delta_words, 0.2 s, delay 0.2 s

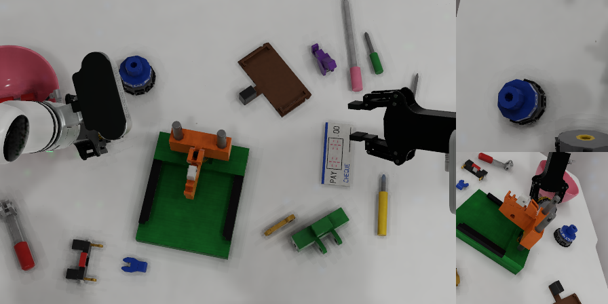R 164 881 317, -74 59 33, -9 -57 82, 35. L -182 998 355, 17 93 34, 25 29 -92, 44. Camera 1035, 0 95 30, 100 0 0

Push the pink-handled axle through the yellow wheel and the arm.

R right 6 down 26 away 17 tipnear 4 cw 8 tipright 6 close 7 L right 15 up 48 near 9 tipnear 2 ccw 2 close 44
